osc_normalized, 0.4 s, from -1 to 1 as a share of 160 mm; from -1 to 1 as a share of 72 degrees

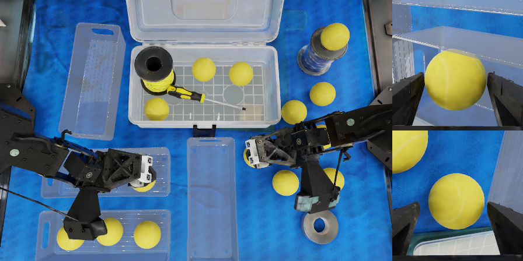R -55 -134 46, -6 37 -93, -16 91 37, 61. L -107 122 55, -11 -49 -86, -5 87 -49, 53. Camera -137 10 678, 20 0 -98, 1 -100 0

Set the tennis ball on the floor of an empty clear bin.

[-0.002, -0.003, -0.071, 0.000, 0.000, 0.000, -1.00, 0.001, -0.008, -0.073, 0.000, 0.000, 0.000, -0.51]
